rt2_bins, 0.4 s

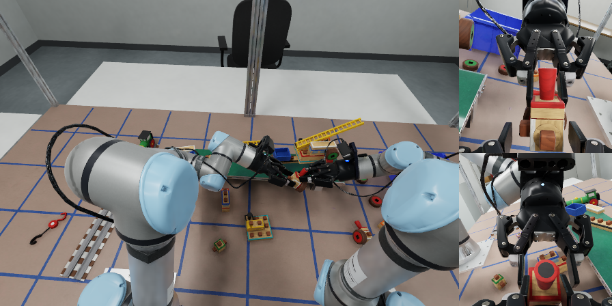R 408 -176 226, -3 95 -31, 96 -6 -29, 31. L 409 -142 204, -16 -90 -42, -95 3 30, 59. Camera -110 57 897, 67 3 -74, 6 -100 1

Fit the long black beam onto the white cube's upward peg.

0 128 128 128 128 128 128 255 129 135 131 128 128 128 83
